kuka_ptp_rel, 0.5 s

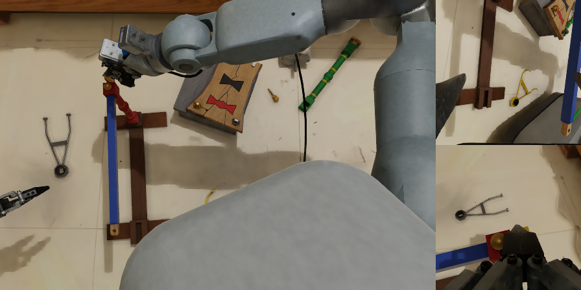R joints 19 61 -77 94 85 -22 9, 530 112 349, 37 62 -70, 86 -51 0, 0. L joints -68 -16 154 -87 -106 25 50, 338 357 310, 14 -72 -68, -13 -70 71, 101. Camera 93 13 1203, 20 -9 -98, -41 -91 0

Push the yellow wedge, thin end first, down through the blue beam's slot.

R: PTP_REL {A1 0.27, A2 0.30, A3 -1.70, A4 -0.38, A5 0.10, A6 1.54, A7 -0.03}
L: GRIP(101.1)
